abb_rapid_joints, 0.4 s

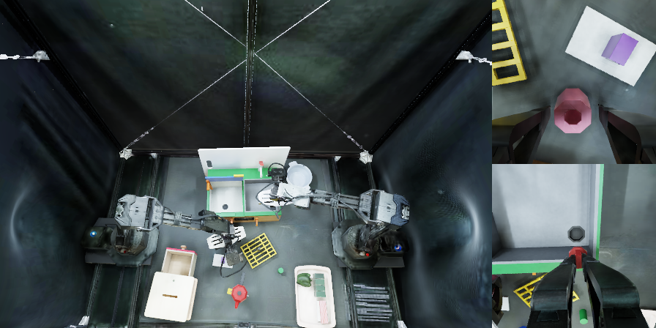R joints -18 3 15 -8 68 73, 136 -119 144, 14 0 -99, 5 -100 1, 5. L joints 2 19 18 -5 51 73, 0 75 21, -8 -2 -100, -34 94 1, 50. Camera -219 17 1239, 44 -1 -90, 1 -100 2
T_ROB_R: MoveAbsJ [-18.3,2.9,14.7,-8.3,68.5,73.1], vmax, fine, tool0;
T_ROB_R: g_MoveTo 4.7;
T_ROB_L: MoveAbsJ [1.8,19.2,17.9,-4.9,51.0,73.2], vmax, fine, tool0;
T_ROB_L: g_MoveTo 50.3;

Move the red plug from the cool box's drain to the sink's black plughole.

T_ROB_R: MoveAbsJ [-17.8,5.0,13.0,-9.4,70.5,73.6], vmax, fine, tool0;
T_ROB_R: g_MoveTo 0.0;
T_ROB_L: MoveAbsJ [1.8,18.6,17.9,-4.9,50.5,73.2], vmax, fine, tool0;
T_ROB_L: g_MoveTo 50.5;
